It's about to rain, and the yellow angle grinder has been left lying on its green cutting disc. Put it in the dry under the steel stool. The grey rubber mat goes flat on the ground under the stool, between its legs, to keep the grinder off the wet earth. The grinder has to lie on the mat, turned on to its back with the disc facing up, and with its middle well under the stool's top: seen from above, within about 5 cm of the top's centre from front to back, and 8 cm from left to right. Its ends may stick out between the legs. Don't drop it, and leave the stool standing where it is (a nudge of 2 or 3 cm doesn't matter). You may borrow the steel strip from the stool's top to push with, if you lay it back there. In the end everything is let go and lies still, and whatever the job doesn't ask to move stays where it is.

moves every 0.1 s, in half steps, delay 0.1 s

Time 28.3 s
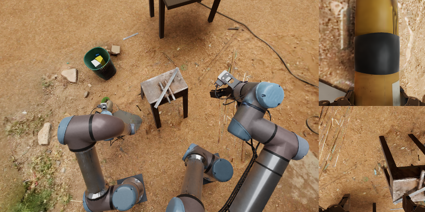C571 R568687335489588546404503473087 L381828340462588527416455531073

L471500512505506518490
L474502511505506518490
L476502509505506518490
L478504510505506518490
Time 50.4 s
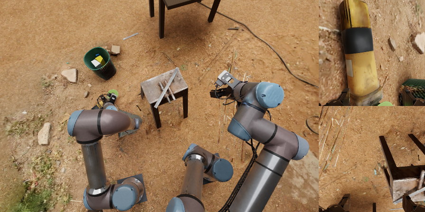C571 R568687335489588546404503473087 L389814369460575552467435569088

L653342514468586528500
L664332498469594532500
L672328480469600534500
L676326460470606537500
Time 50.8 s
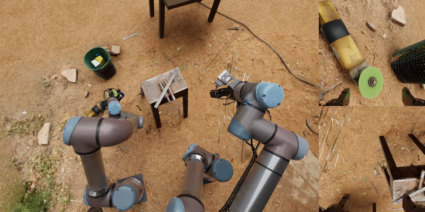C571 R568687335489588546404503473087 L408794370471578555502443582088

L675330441471610539500
L672338425473612540500
L664348408475612540500
L653362396479610540500
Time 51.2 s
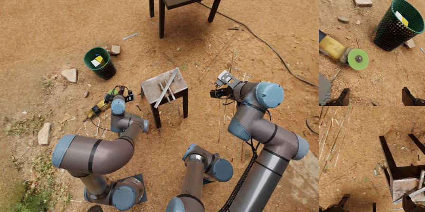C571 R568687335489588546404503473087 L429773364483581556548457576088

L640376386482606538500
L624390381485602535500
L610406381488596534500
L594422385491588531500
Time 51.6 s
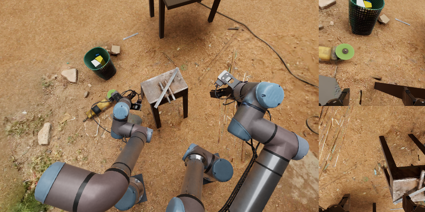C571 R568687335489588546404503473087 L446758350495584555582472550088

L579438393492578527500
L562452406495566524500
L547464422497554518500
L532476443498538514500
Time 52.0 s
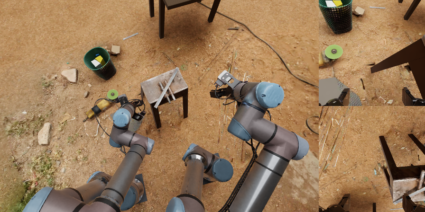C571 R568687335489588546404503473087 L455751338503585553596483522088

L520486462498524508500
L513494479498514506500
L505498489499508502500
L504500495
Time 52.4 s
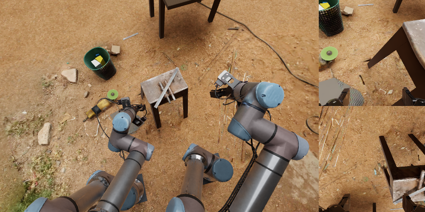C571 R568687335489588546404503473087 L457749334505585552598486513088

hold
hold
hold
hold
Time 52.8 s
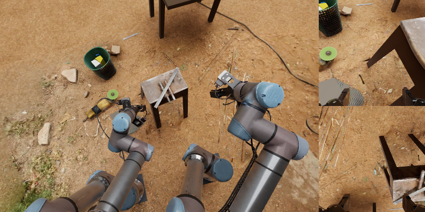C571 R568687335489588546404503473087 L458749333506585552598486512088

hold
L519482500503510503500
L571438493513534506500
L637380477526566510500
L691330458540592514500
L663352460536580513500
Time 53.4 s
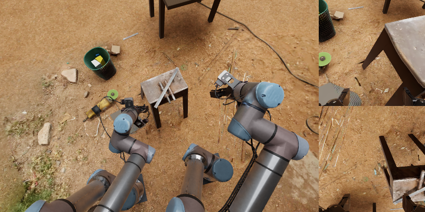C571 R568687335489588546404503473087 L468740332513582556599489494088

L664348444540582512500
L632374446532568510500
L595408458525548508500
L559440470515532505500
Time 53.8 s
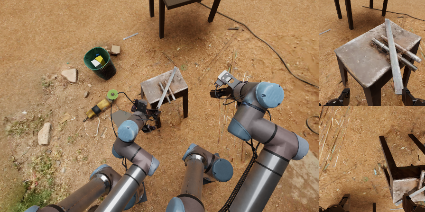C571 R568687335489588546404503473087 L486723326528574561592497461088

L532466483510516503500
L515482492504508501500
L507492496
L504496499
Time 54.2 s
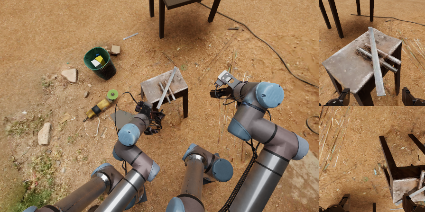C571 R568687335489588546404503473087 L490719324531572562589500455088

hold
hold
hold
hold
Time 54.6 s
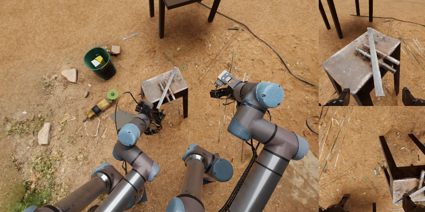C571 R568687335489588546404503473087 L490719324532572562589500454088

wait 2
L504510507500498500478
L508516515500496500478
L514524523500494500478
L517528526502494501490
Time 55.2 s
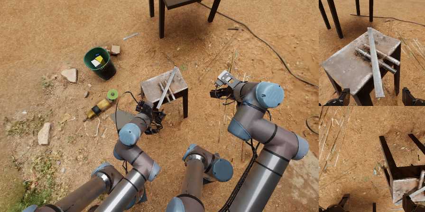C571 R568687335489588546404503473087 L491720325531572562589500455079

L518532529502494501487
L518532529502494501500
L518534529500492500478
L518534529500492500478
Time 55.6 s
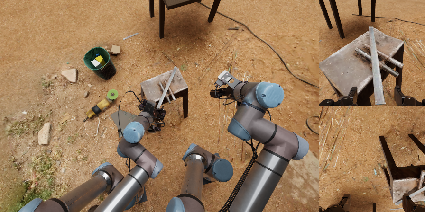C571 R568687335489588546404503473087 L493723329529572563590500457066

L518534529500492500478
L520534529500492500490
L520532529500494500486
L520532529502494501500
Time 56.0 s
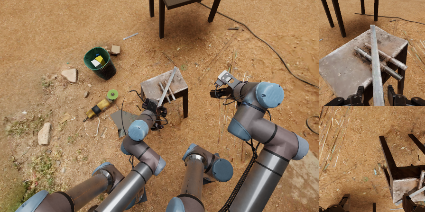C571 R568687335489588546404503473087 L496728332527572564592500460044

L516524524
L510516516502496501460
L505508510500498500460
L503502505500498500460
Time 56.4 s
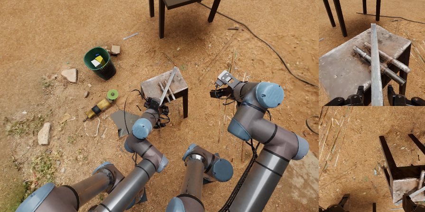C571 R568687335489588546404503473087 L497731335526572564593501462044

hold
L502500501500500500465
L500500500500500500480
L500500500500500500480
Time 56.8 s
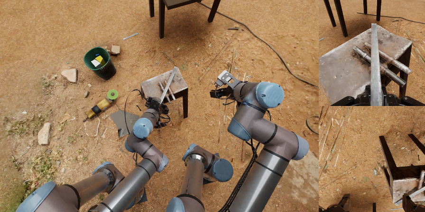C571 R568687335489588546404503473087 L498731335526572565593500463020

L500500500500500500480
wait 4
L500488500
L500476500
L500464500
L500456500
L500452500
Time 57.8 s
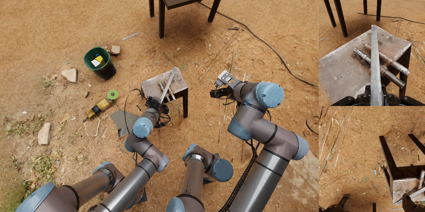C571 R568687335489588546404503473087 L498728335526572564593501463020

L500450500
L500448500
L500448500
L500460500
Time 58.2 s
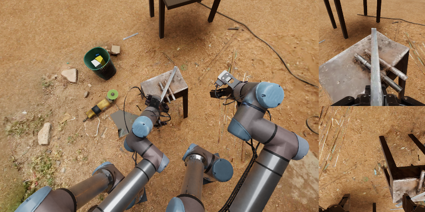C571 R568687335489588546404503473087 L498722335526572564593501463020

L500472500
L500482500
L500490500
L500494500
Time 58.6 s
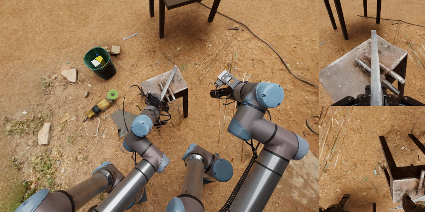C571 R568687335489588546404503473087 L498719335526572564593500463020

L500498500
hold
hold
hold
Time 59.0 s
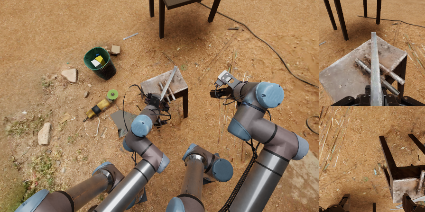C571 R568687335489588546404503473087 L498718335526572565593500463020

hold
hold
L498504499
L498504499
